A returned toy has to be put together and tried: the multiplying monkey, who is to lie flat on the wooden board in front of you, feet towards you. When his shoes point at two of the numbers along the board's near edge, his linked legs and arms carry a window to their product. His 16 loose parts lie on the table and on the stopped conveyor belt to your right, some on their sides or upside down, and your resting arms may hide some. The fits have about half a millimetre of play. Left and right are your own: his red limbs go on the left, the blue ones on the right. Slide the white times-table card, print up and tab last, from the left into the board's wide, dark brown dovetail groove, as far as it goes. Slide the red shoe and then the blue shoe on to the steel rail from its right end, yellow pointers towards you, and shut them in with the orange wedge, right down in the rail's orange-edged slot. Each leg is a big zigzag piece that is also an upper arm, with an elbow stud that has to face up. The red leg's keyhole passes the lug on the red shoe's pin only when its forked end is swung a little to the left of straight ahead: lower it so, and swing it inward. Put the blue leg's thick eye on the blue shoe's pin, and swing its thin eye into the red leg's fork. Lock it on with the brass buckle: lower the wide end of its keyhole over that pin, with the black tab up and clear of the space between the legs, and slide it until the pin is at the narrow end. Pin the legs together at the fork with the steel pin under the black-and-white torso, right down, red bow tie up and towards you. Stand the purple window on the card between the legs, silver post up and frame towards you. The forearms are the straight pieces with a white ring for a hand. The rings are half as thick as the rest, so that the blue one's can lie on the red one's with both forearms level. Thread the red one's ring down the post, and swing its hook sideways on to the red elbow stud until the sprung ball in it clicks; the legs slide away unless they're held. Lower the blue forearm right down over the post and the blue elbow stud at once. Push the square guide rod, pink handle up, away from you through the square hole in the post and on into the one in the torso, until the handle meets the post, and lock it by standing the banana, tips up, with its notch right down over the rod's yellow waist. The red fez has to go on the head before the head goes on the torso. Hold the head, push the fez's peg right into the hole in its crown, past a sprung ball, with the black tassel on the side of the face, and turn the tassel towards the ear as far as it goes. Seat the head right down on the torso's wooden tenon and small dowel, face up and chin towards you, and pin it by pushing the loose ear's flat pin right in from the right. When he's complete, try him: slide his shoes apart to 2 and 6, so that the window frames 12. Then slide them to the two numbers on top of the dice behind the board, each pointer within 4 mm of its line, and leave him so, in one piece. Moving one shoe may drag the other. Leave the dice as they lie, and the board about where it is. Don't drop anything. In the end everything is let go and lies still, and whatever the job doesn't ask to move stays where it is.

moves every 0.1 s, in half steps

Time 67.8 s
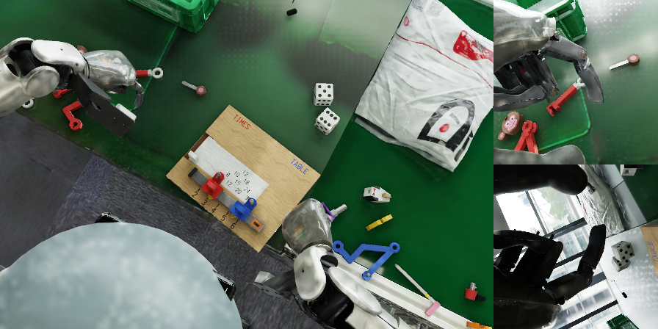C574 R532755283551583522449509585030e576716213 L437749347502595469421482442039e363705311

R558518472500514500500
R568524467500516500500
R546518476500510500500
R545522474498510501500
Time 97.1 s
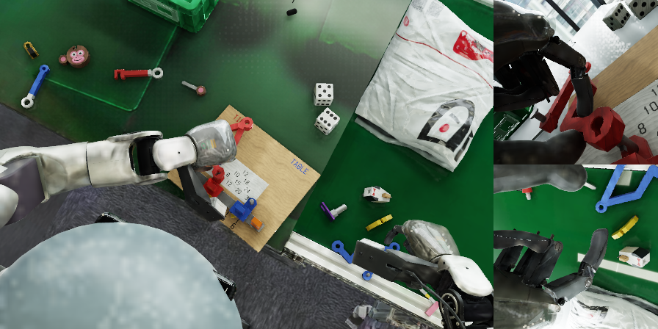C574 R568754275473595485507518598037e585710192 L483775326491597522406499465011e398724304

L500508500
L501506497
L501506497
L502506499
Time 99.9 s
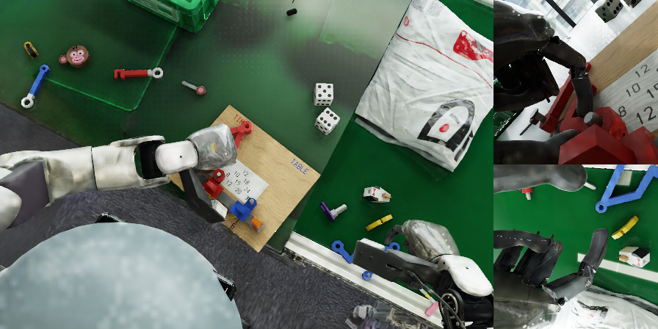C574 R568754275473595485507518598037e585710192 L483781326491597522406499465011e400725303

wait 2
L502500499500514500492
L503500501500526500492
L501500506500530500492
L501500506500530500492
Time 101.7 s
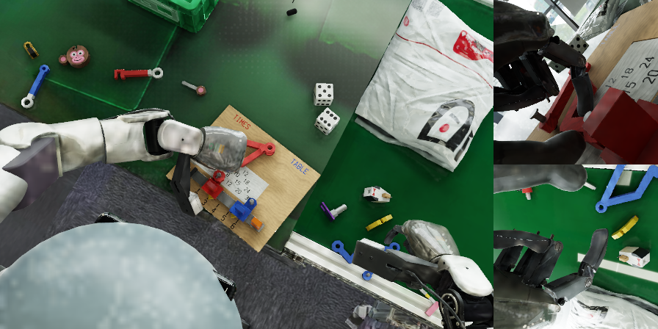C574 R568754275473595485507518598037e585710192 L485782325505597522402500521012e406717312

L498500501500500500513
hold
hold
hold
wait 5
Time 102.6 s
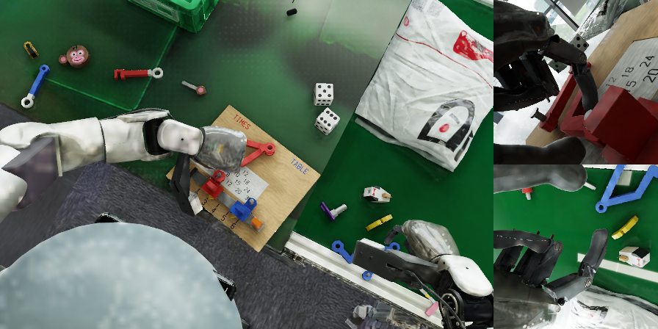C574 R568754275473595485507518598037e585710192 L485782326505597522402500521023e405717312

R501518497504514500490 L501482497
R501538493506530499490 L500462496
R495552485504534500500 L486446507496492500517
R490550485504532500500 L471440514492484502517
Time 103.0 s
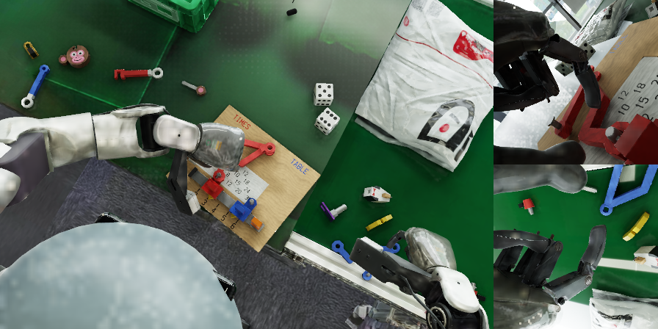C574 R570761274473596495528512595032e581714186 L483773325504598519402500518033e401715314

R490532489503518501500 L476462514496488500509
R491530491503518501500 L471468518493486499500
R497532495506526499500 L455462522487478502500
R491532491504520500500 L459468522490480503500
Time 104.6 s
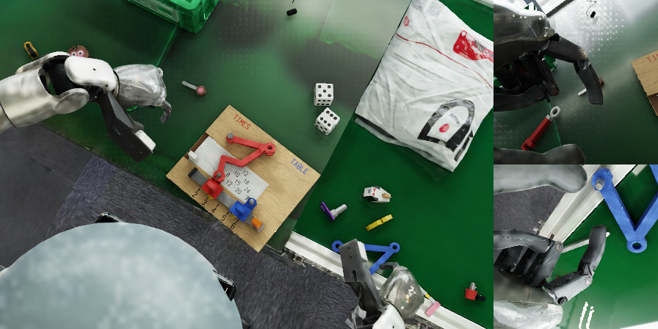C574 R569788268486595527585497553032e546735177 L450753342499598482409491459037e369706314

R500528496506522499500e431520513 L463490516487480502500
R493532495504522500500e420520519 L459490520488480503500
R483522497502514504500 L477496511495490503500
R489508501 L480498510495492503500
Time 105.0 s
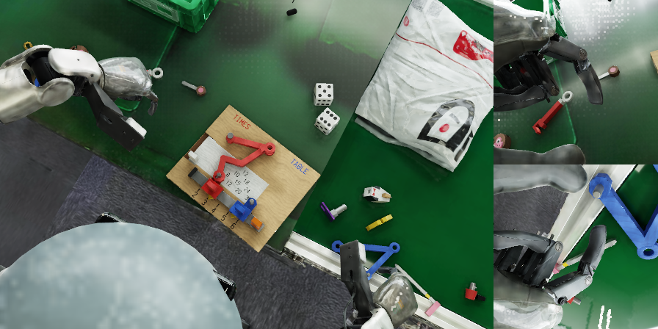C574 R568792267490595530590496543032e536737180 L444751344500597475414488451037e366704313

L478496509494490501500
Re463506511 L477496511495488503500
Re455506513 L482498509495492503500
R490502503 L487498506496494502500
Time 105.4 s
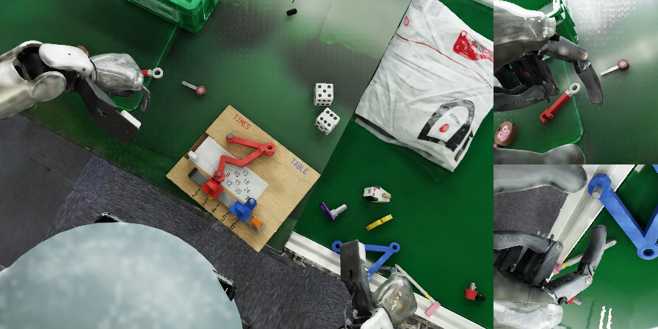C574 R568792267490595530590496543032e532738181 L440750346501596472417485446037e364704313

L487498506496494502500
R505500497 L487498504496494502500
R504500498e464504513 L487500506498494501500
Re459504516 L487500506498494501500
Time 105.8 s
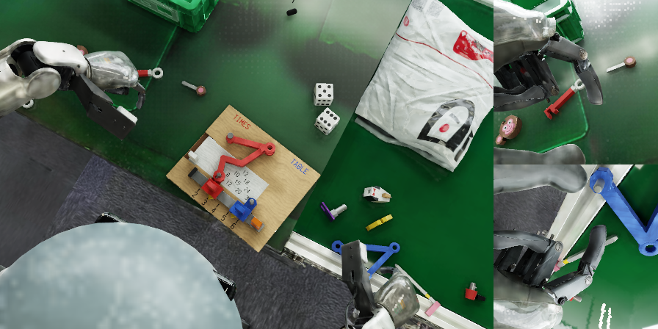C574 R569792267491595530590495543032e530738182 L438749347502595470419484443037e363703312

R494502501 L493500503
L495500503
L496502500
hold
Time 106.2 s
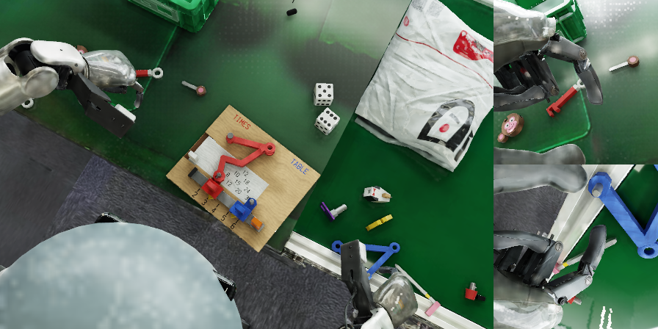C574 R569792267490595530590496543032e528738183 L437749347502595470420484442037e362703312

hold
hold
hold
hold
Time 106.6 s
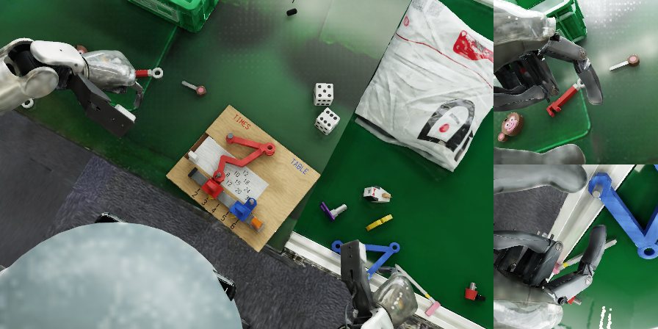C574 R569792267490595530590496543032e527738183 L437749347502595470420483442037e362703312

hold
R498510501500500500492
R497520504500500500492
R498520505
R499514507
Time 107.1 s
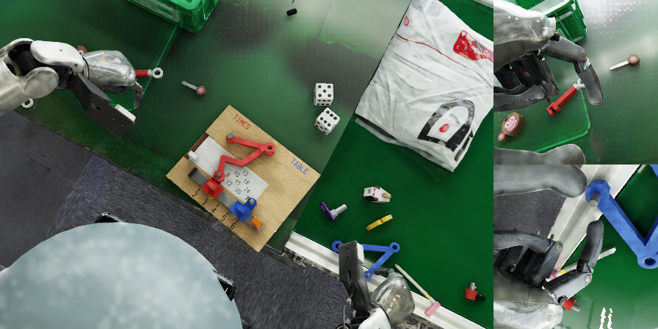C574 R568796267490595530590496543024e527739184 L437749347502595470420483442037e362703312

R500508504e485502514
R500508504e483502515
R496510506
R499508507
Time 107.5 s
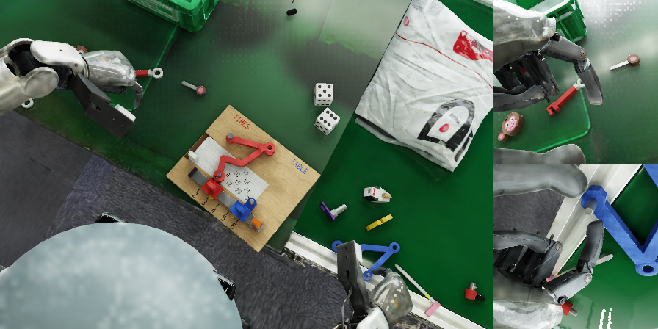C574 R568798268490595530590496543024e525739186 L437749347502595470420483442037e362703312

R503506505
R503508505
R502504504502500499479
R502500504502500499479
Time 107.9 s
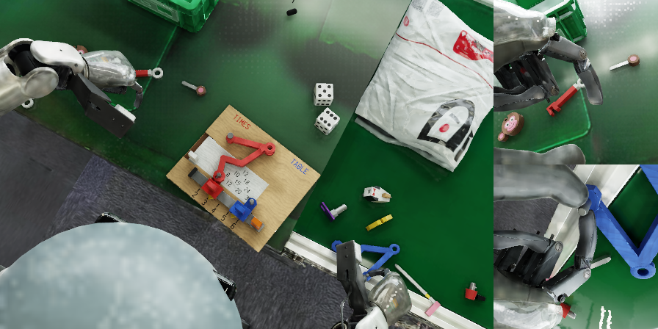C574 R568799268490595530590496543007e525739187 L437749347502595470420483442037e362703312

hold
hold
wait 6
R500476500
R500452500
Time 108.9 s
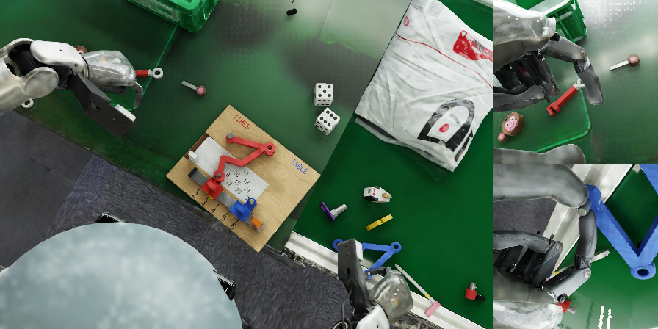C574 R568796269490595531590495543007e525739187 L437749347502595470420483442037e362703312

R482440513500488500498
R467438527499478503498
R456438541499470503498
R453442549501464502498e509502518
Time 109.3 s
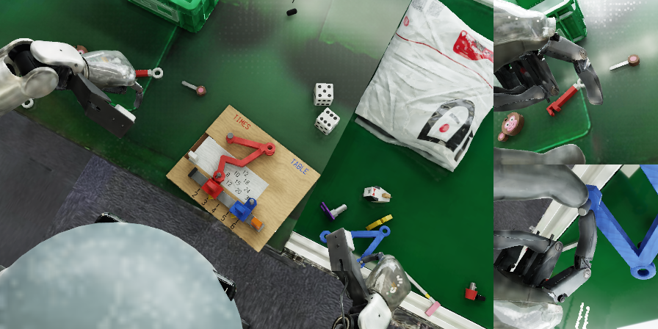C574 R560784275483595527581498559007e526739186 L437749347502595470420483442037e362703312

R451442555501462502498e511502528
R450440557502464504498
R450438557502464504498
R454440556503464501498
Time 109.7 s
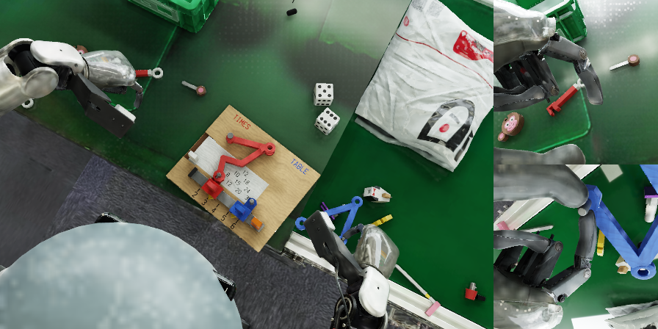C574 R549772286473594521562500578007e530739193 L437749347502595470420483442037e362703312

R452444557503462501498
R452446557501462502498
R456454557501466502498
R459464553503468501498
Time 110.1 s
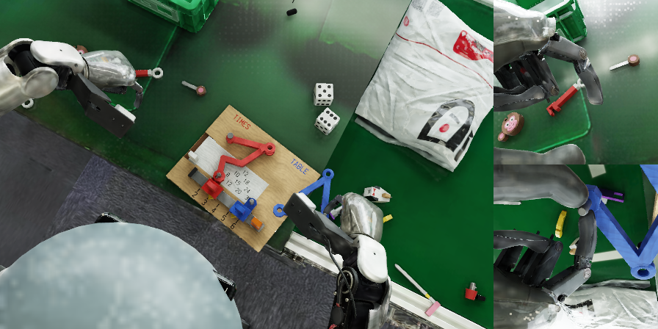C574 R538763297467593514540501592007e536738204 L437749347502595470420483442037e362703312

R471476536501478502498
R469490537501476502498
R457500545501468502498
R470498534500478500498
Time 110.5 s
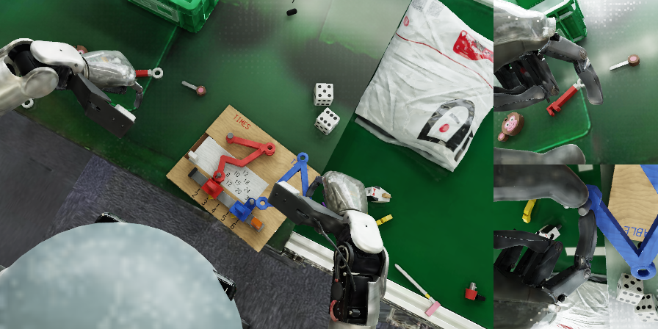C574 R530762305463593507521501598007e540735213 L437749347502595470420483442037e362703312

R483508528500484500498
R476520525501484502498
R480520523500486500498
R483516519500488500498
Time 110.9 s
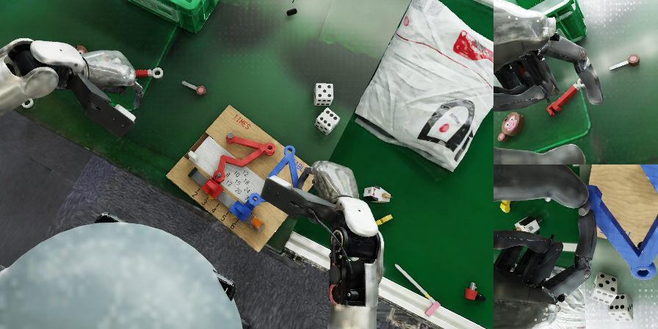C574 R526765309462592503512501599007e542733219 L437749347502595470420483442037e362703312

R489510514500492500498
R495510507
R499514503
R498516501
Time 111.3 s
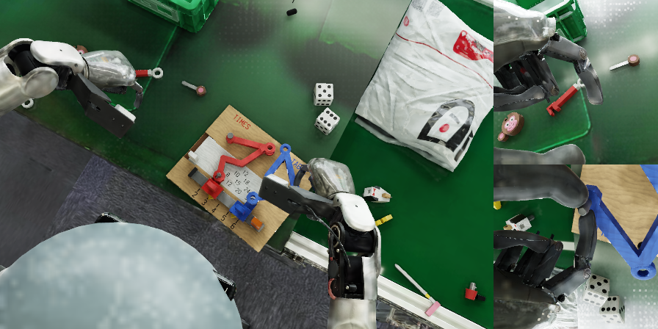C574 R525768311462592502508501600007e542732221 L437749347502595470420483442037e362703312

R497514499
R497512499
R499512498
R497512499
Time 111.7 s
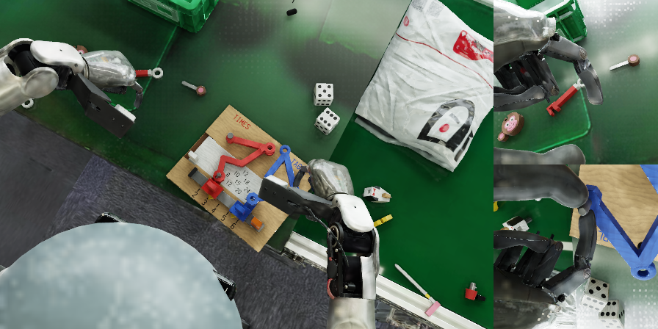C574 R525770311462592502508501600007e542731221 L437749347502595470420483442037e362703312

R498508501
hold
hold
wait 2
R499504498
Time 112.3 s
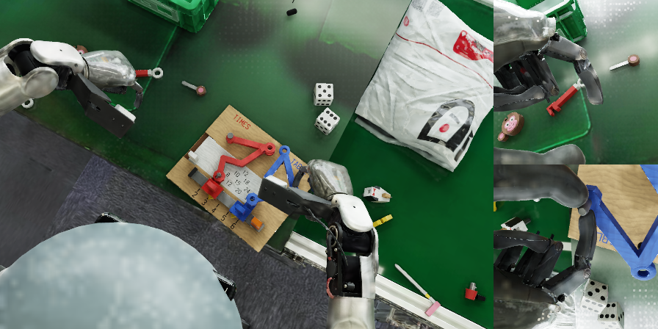C574 R525771311462592502508501600007e542731222 L437749347502595470420483442037e362703312

R499506498
R499510498
R498510496
R498508496
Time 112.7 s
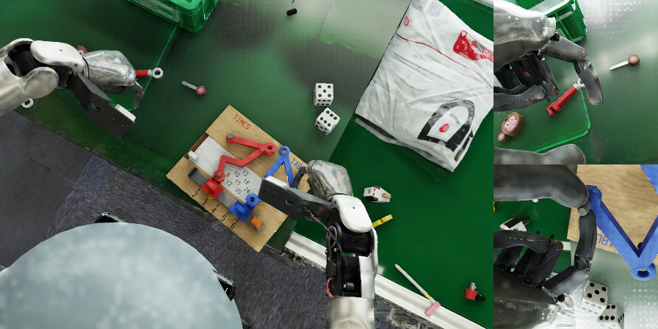C574 R525772311462592503508501600007e542731222 L437749347502595470420483442037e362703312

R499508498
R499510498
R499508498
R499506498
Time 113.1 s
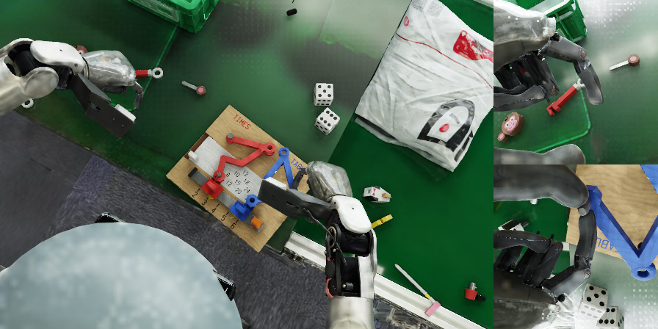C574 R525774311462592502508501600007e542731222 L437749347502595470420483442037e362703312

R499506498
R499506498
R499506498
R499504498
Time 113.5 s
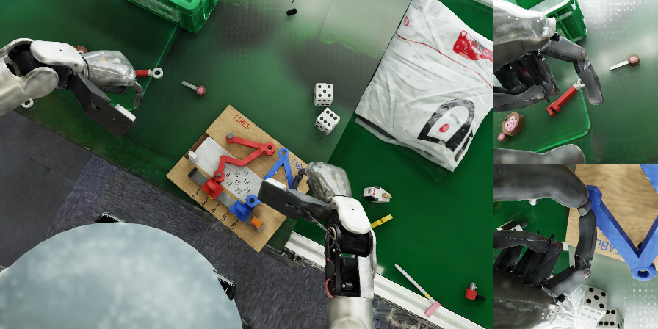C574 R525775311462592502508501600007e542731222 L437749347502595470420483442038e362703312

hold
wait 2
R500508500
R500514500
R500508500
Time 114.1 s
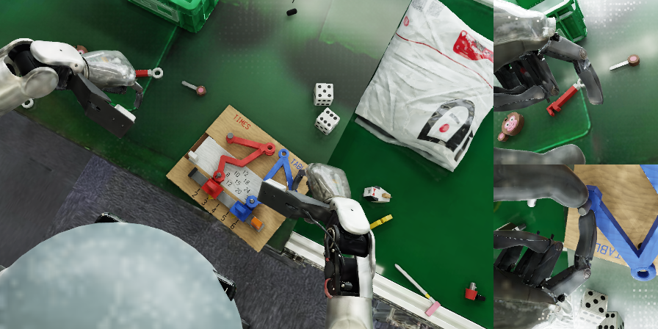C574 R525776311462592502508501600007e542731222 L437749347502595470420483442038e362703312

R500506500
R500510500
R500508500
R498504501
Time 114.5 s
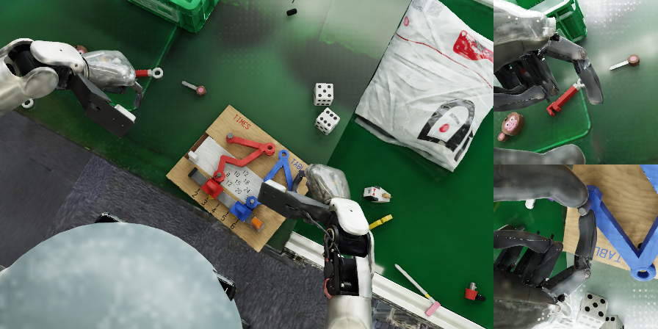C574 R525778311462592502508501600007e542731222 L437749347502595470420483442038e362703312

R498504501
R500504500
R500504500
hold
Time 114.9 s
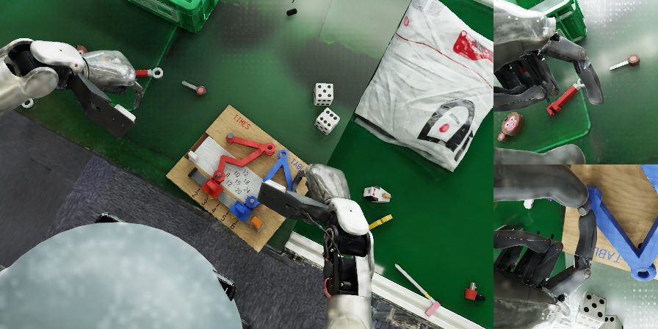C574 R525778311461592503508501600007e542731223 L437749347502595470420483442038e362703312

hold
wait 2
R499502503497494499498
R498500510495488498498
R497500512495486498498
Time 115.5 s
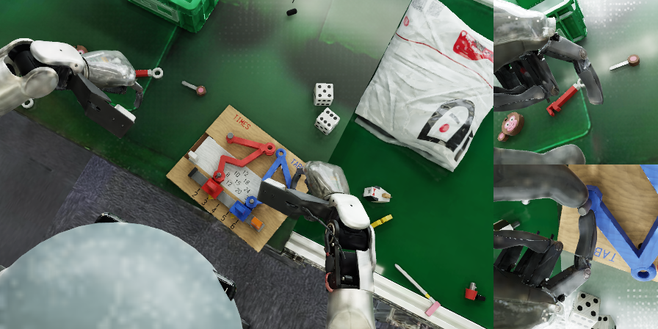C574 R524778312462592499503502600007e543729225 L437749347502595470420483442038e362703312

R495500513497486499498
R497500508500492500498
R499500507500492500498
R497500508500488500498
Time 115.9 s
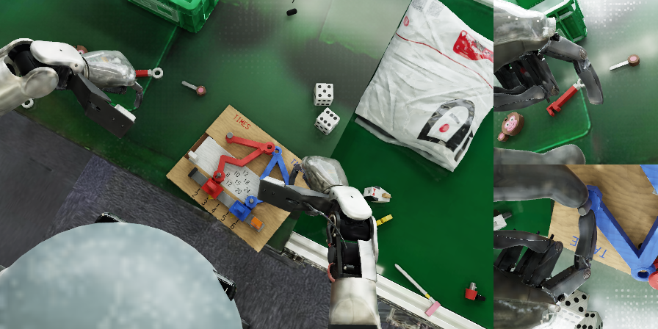C574 R524778314462592496495503600007e544726230 L437749347502595470420483442038e362703312

R496500511499486498498
R496500511499484498498
R499500507500490500498
hold
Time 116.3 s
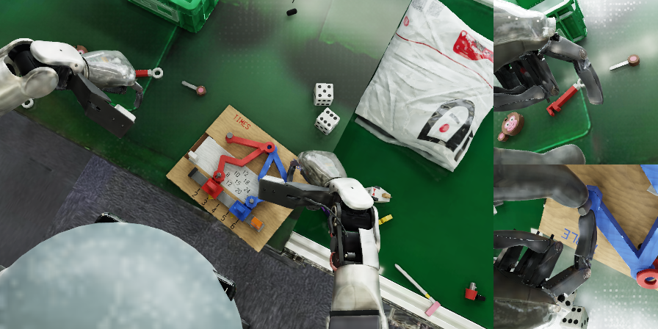C574 R523778316463593492487503599007e544723235 L437749347502595470420483442038e362703312

hold
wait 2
R498500501
R497500504499498498498
R495500504499496498498
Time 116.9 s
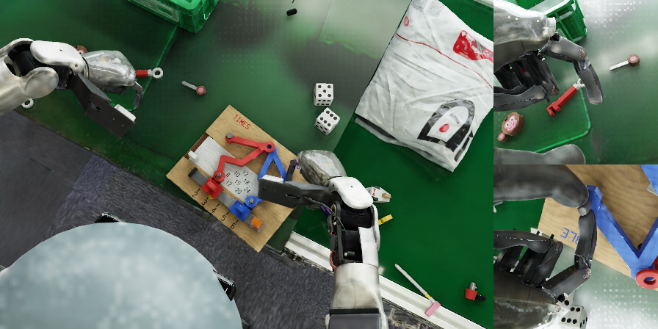C574 R523778316463593492486503599007e544722236 L437749347502595470420483442038e362703312

R495500504
R495500504500496500498
R493500503500494500498
R495500503
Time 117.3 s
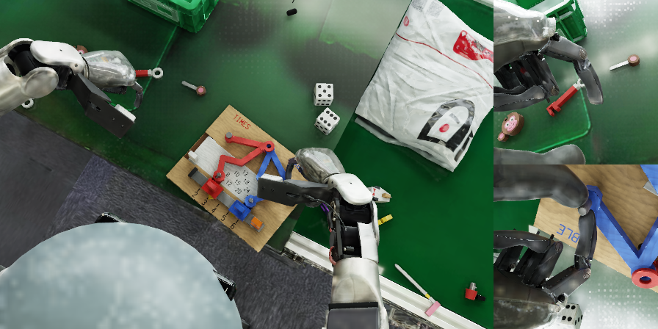C574 R522778317464593491483503599007e544720238 L437749347502595470420483442038e362703312

hold
hold
hold
R497500499498502501498
R496500500
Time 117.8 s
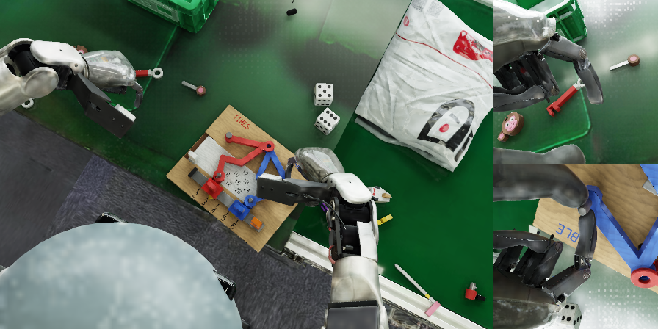C574 R522778317464593490483504599007e543720239 L437749347502595470420483442038e362703312

R494500501500504500498
R494500501
hold
hold
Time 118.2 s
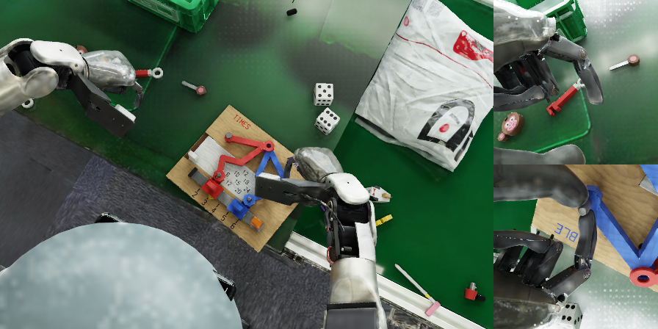C574 R521778317464593491485503599007e543721238 L437749347502595470420483442038e362703312

hold
hold
R498500501499502503518
R500500500499502503518
R500500500500500500510
